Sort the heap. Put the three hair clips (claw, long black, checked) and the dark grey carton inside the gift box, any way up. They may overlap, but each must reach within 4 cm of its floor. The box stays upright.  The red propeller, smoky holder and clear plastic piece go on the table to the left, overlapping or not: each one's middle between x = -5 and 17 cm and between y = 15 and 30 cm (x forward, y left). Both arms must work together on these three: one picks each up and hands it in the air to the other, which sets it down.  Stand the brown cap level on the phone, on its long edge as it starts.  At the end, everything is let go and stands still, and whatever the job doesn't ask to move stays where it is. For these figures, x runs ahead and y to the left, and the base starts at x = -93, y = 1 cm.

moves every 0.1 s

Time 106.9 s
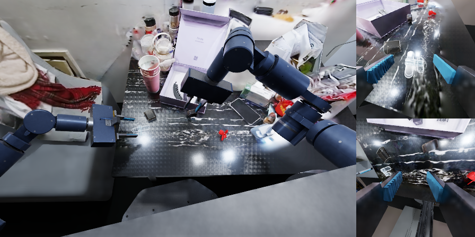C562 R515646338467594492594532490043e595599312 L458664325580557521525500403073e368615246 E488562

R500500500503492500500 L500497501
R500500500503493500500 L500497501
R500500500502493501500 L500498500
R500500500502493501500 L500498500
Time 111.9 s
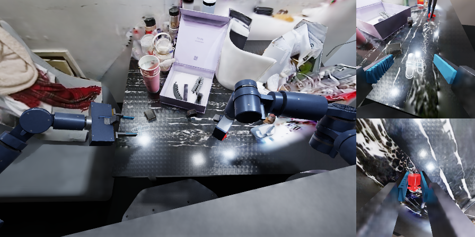C562 R552676326500600500557500582019e617603307 L457661325579557521525500403074e367614246 E488562

R500488500501500500505
R500492500
R500492500
R500488500e502489508
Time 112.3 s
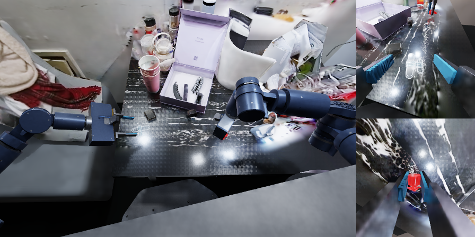C562 R551671326500600500557500582019e617601308 L457661325579557521525500403074e367614246 E488562

R500491501e502489508
R500491501
R500488500
R500492500
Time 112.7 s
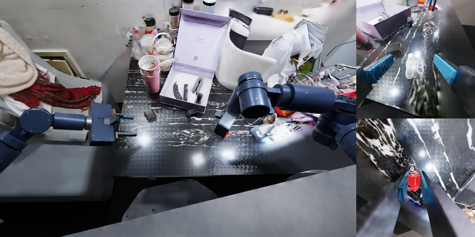C562 R552667326500600500557499582019e617598310 L457661325579557521525500403074e367614246 E488562

R500492500
R500487500
R500491501
R500498500500522500500
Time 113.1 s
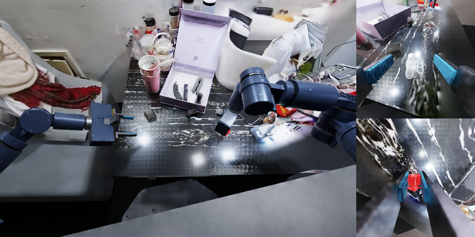C562 R552664326500600501563499577019e617597311 L457661325579557521525500403074e367614246 E488562

R499500500500544500500
R499500499499547500500
R500500499500547500500
R500500499500547500500
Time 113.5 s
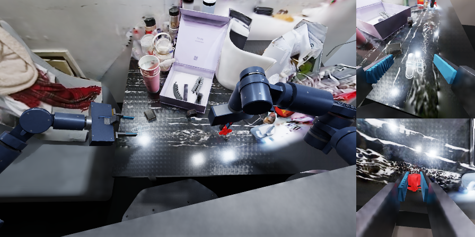C562 R552664326501600500599499514019e615602308 L457661325579557521525500403074e367614246 E488562

R500500499500547501500
R499500500500547500500
R499501500500547500500e488517487
R500500499500547500500e489518485
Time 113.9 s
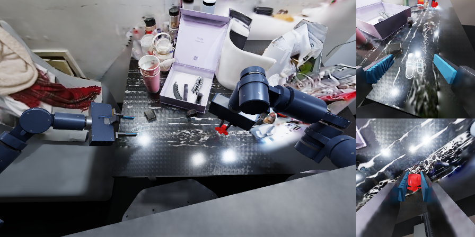C562 R552663325501600501581500441019e611609303 L457661325579557521525500403074e367614246 E488562

R500500498499547500500
R499500499500547500500
R499501500500547500500
R499501500500525500500
